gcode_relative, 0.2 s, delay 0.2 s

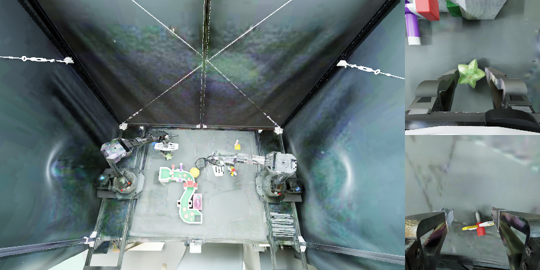R 79 -119 116, -7 -12 -99, 99 7 -8, 44. L 193 226 40, -24 0 -97, 0 100 0, 41. Camera -234 9 1226, 45 -1 -90, 2 -100 2

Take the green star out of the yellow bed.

T1 G91 G1 X-20.6 Y13.2 Z-0.9 A0.5 B-0.3 C9.0 S45.8
T2 G91 G1 X0.2 Y-0.1 Z-0.5 A0.0 B0.0 C0.0 S0.2
